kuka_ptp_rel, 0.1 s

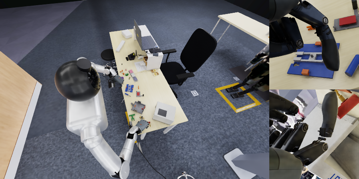R joints -21 -43 64 -102 69 16 17, 341 -251 34, 37 -34 -87, 73 69 4, 63, tips 22 88 51, 7 168 134, -22 86 78, -43 102 82, -63 120 75. L joints 3 43 -23 -125 -30 -45 3, 226 231 131, -22 -16 -96, -79 61 8, 49, tips 19 -58 58, 16 -147 140, -18 -101 59, -38 -117 63, -56 -130 67. Camera 177 -462 1081, 19 52 -83, 94 -34 0

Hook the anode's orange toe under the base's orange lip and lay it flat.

R: PTP_REL {A1 0.04, A2 0.16, A3 0.13, A4 0.49, A5 0.14, A6 -0.40, A7 0.00}
R: GRIP(60.1)
L: GRIP(45.8)
